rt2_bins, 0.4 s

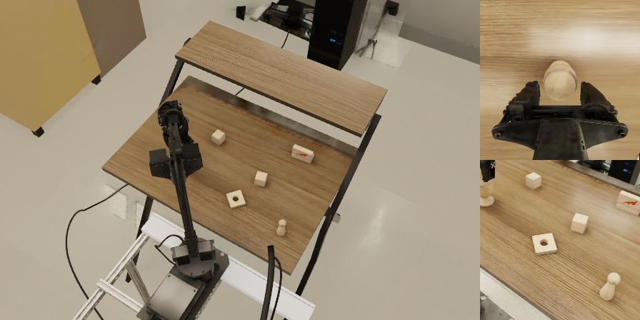R 254 221 83, 0 0 -100, 1 100 0, 50. Camera -331 -321 1102, 50 29 -81, 50 -86 0

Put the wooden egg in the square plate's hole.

0 129 128 120 128 128 128 10
